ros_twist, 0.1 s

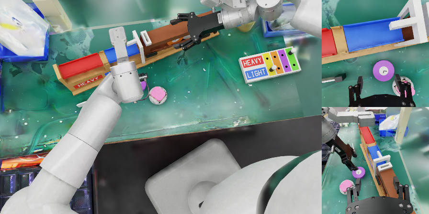R 500 -124 196, 39 82 -42, 90 -43 0, 70. L 487 54 87, 33 -11 -94, -27 -96 2, 70. Camera 192 124 948, 19 -12 -97, -53 -85 0

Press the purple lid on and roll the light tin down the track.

right_twist: {linear: {x: 0.000, y: 0.000, z: 0.000}, angular: {x: 0.00, y: 0.00, z: 0.00}}
right_gripper: {position: 0.071}
left_twist: {linear: {x: 0.006, y: -0.011, z: -0.034}, angular: {x: 0.10, y: 0.13, z: 0.12}}
left_gripper: {position: 0.071}
